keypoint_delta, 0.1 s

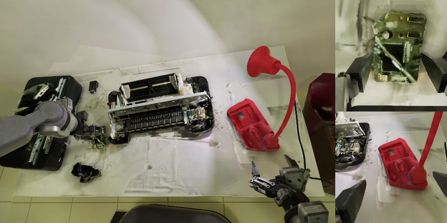R 131 680 137, -12 58 81, 99 -1 15, 88. L -508 833 298, -2 100 9, 99 0 17, 64. Camera 857, -21 89 41, 97 23 0

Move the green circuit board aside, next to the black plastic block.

L496498507495501498507501504
